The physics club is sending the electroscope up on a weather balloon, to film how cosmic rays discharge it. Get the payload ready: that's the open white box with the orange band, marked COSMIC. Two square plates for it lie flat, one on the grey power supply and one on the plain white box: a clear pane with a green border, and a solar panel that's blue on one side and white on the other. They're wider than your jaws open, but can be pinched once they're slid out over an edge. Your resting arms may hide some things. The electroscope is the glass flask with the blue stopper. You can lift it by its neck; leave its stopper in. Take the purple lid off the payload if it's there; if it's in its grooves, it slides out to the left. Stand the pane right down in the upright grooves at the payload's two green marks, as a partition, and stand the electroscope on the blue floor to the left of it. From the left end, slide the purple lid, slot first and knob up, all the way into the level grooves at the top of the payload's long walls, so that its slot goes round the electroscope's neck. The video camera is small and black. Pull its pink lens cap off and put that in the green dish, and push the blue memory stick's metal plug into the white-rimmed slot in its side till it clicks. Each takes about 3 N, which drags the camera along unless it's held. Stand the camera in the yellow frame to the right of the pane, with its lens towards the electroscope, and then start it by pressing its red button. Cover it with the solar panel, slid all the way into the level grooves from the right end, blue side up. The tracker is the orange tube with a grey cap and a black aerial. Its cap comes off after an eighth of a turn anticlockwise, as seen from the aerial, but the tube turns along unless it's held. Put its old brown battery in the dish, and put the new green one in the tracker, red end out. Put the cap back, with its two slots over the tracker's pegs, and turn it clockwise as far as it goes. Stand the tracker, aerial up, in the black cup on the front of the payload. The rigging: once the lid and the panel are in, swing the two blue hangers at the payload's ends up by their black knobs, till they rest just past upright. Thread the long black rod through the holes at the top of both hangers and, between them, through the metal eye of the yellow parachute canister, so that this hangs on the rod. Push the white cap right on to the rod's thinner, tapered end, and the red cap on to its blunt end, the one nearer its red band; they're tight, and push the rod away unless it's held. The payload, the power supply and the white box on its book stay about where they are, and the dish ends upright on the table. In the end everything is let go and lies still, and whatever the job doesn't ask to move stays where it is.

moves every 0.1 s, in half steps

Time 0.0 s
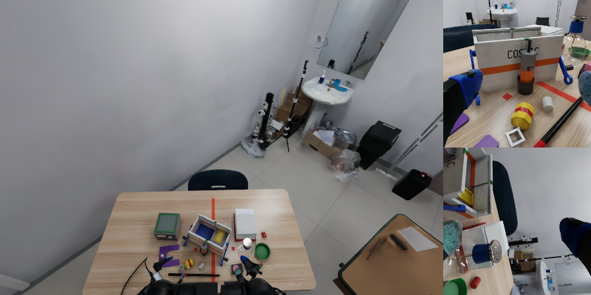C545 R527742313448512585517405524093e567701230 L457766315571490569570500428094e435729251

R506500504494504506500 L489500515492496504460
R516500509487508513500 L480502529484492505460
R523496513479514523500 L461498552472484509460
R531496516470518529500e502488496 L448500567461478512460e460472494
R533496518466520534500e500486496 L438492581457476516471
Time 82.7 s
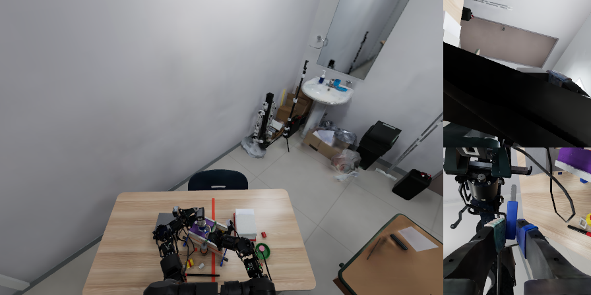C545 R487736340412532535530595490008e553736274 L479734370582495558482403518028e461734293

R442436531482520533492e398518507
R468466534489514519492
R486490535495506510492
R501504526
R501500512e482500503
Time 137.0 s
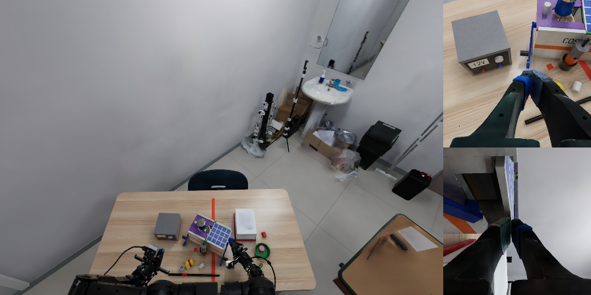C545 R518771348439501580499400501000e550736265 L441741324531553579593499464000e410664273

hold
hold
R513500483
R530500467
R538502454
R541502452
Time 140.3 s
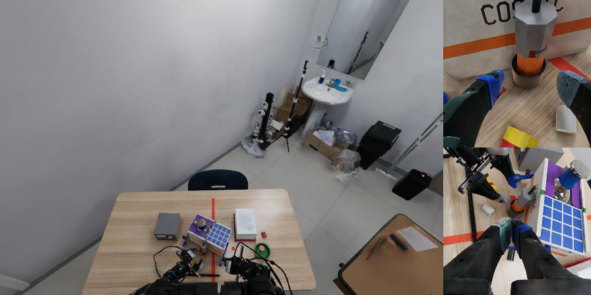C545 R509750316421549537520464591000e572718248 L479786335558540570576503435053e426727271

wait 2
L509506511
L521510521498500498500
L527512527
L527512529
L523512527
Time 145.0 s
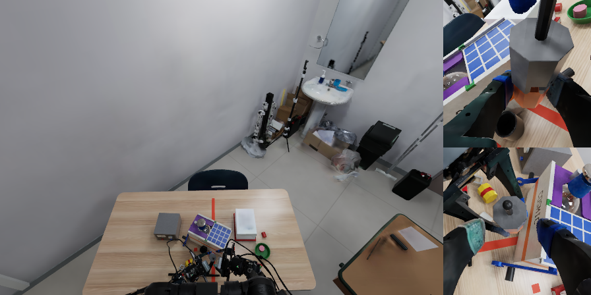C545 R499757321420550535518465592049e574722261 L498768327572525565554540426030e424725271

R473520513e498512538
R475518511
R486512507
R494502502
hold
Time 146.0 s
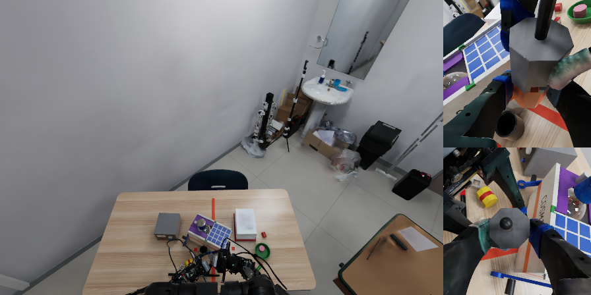C545 R496759322420550534517465592031e573725266 L498768327572525565554540426030e424725271

R500502500500500500469
R500502500500500500469
hold
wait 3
R500500500502490494490 L500500500498512506490
R500500498503478490490 L502500498497522510490
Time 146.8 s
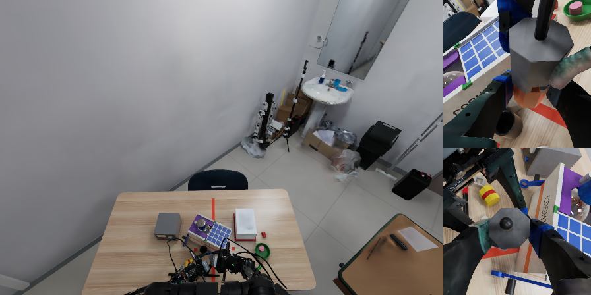C545 R495760322420552530512465593031e573724268 L498769326574528562550539423030e423724272

R500496502505474490490 L500496502499526512490
R502496504507474490490e521482553 L500498502499526512490
R500496502507474490490e523478557 L500498502497528512490
R502498504507474490490 L502498502497528512490
R500498504507474490490 L500496504499526512490
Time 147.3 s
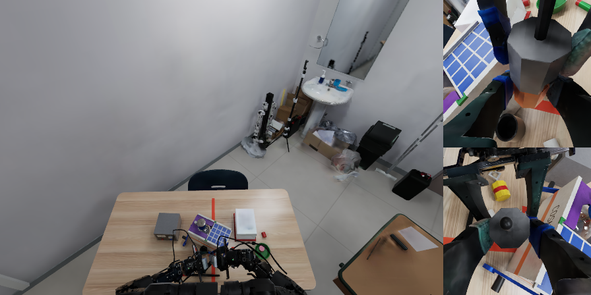C545 R495760321420558513486462591031e576722279 L498769326583537542527540412030e420721277

R500496502507474490490 L500498504499526512490e499496516
R502496504504486494490e510480537 L498498504502516506490e502500506
R502494506e515476529 L498498508
R504492500
R502486496
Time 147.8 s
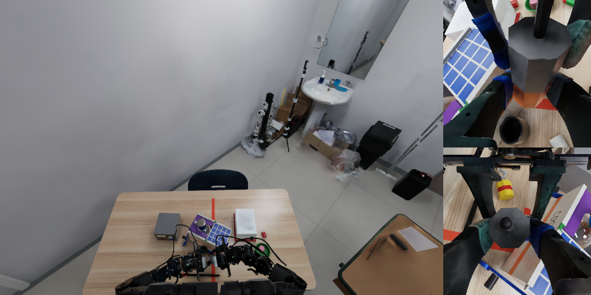C545 R495759321421561507477460589031e578719285 L498768326585539534517541410030e420720279

R502484494
R502482492e517474517 L498504502
R500484492e517470521 L498504504
R500488498 L498504502
R498492498 L496504502
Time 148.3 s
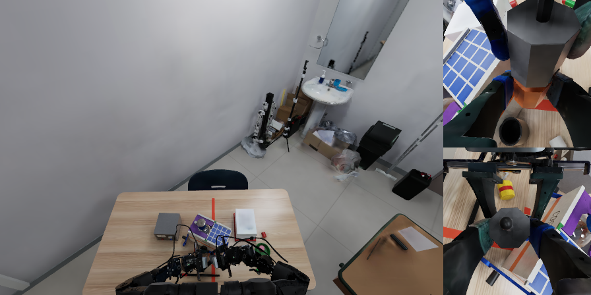C545 R496758320421562507477460589031e580715287 L498768326585540534517541410030e420720279

R498494500
R498494500
R498496500
hold
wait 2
R502482494
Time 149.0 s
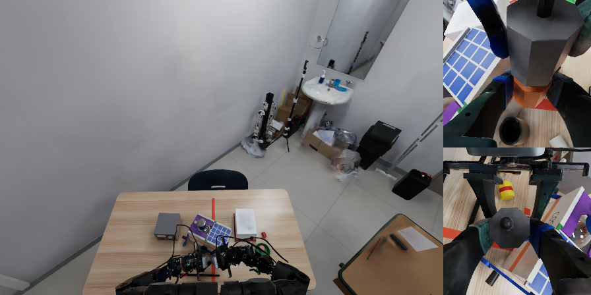C545 R496757320421561507477460589031e581714286 L498768326585540534517541410030e420720279

R505464486
R513478483496508500490
R521502483492518500490e521470487
R535544480482536499490e521476473
R545572476474548501490
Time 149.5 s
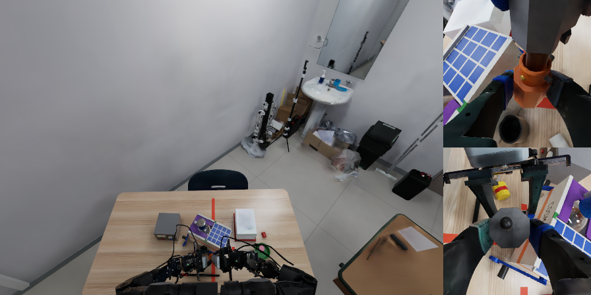C545 R499754319420557520498465594031e585709283 L497769326585541534516540410030e420720279

R555590475468556498490 L502496500
R573612474465558488490 L504490504
R592634473461560478490 L506484508510496497490
R598644469459560476490 L509474511520492495490
R572614462462556492490 L510482505532486504490
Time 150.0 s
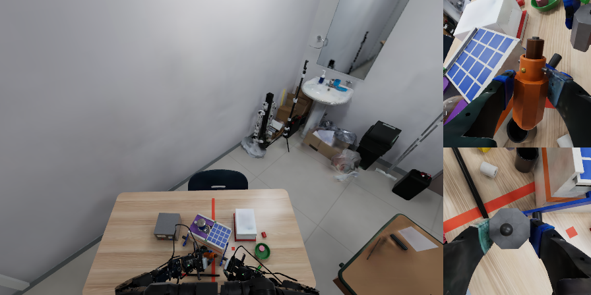C545 R514776315438566542547488588031e585711274 L497768328582539542519550416030e420720277

R545580474472554503490 L496508496535480516490
R535570478478540501490 L497510488539480518490
R523560485486526499490 L499512486541478518490
R513552491492512500490 L501512484539478516490e526528459
R506548494 L503512486537480516490e532530458
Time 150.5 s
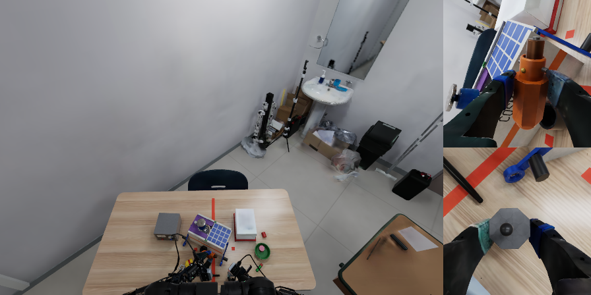C545 R521791312449571548568500573031e581717270 L496768328566528570522582447030e423724271

R502534494e483520487 L499512490527482511490
R498522494e487514487 L500510492518486507490
R500516494 L500506496508492504490
R501518490
R498510492
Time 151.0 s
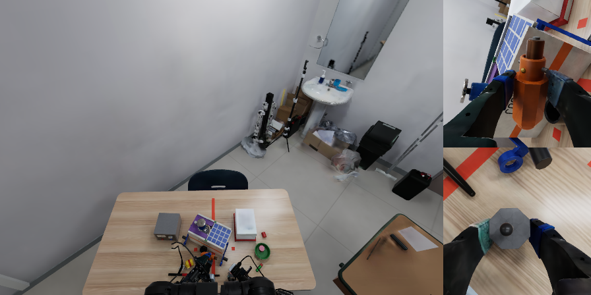C545 R521795313449571548569500572031e579720268 L495770327559522577522588458030e427727267

R496506492 Le507504486
R496504492 Le507504486
R496504492
R498504494
R498504494
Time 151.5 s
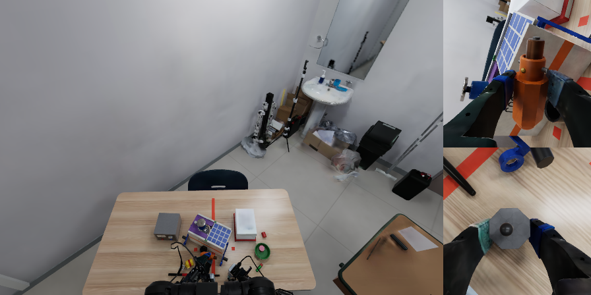C545 R521796313449571548569500573031e578720268 L495770327558523578522588458030e427727265

R498502494
R498500496
hold
hold
hold
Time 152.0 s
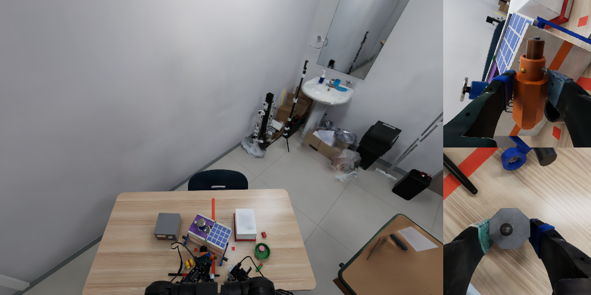C545 R521796312449572548568501573031e578720268 L495770327558523578522588458030e428727265

R500500500500500500515
R500500500500500500515
R500500500500502500513
hold
hold
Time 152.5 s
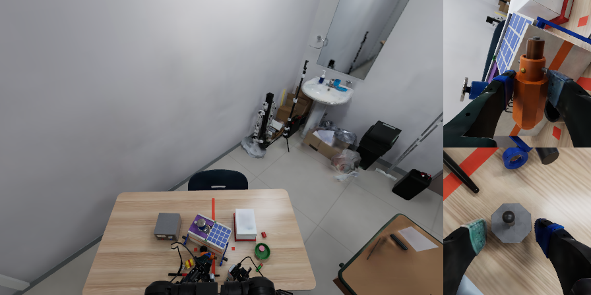C545 R521796312449572547569501573045e579719268 L495770327558523578522588458030e428727265

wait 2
R508486492
R519474483
R527454473498500500500
R527438473494502502500
R496424492478510509500
